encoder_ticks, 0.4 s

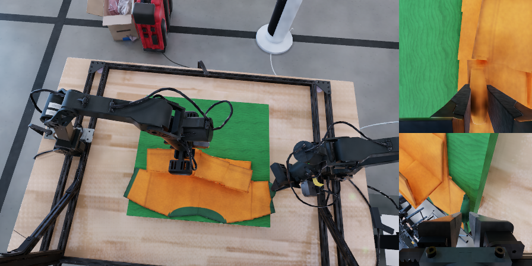R joints 7 44 22 -28 -23 -89, -92 -242 115, -45 55 -70, 8 -76 -65, 11. L joints -3 110 106 -69 -1 -2, -19 32 205, 1 -30 -95, -100 1 -2, 12. Camera -251 -3 971, 35 2 -94, 9 -100 1
2126,2545,2298,1734,1789,1035,11,2013,3302,3260,1261,2034,2027,12

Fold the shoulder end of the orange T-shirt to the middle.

2126,2545,2298,1734,1789,1035,0,2183,3340,3370,1194,2081,2191,0
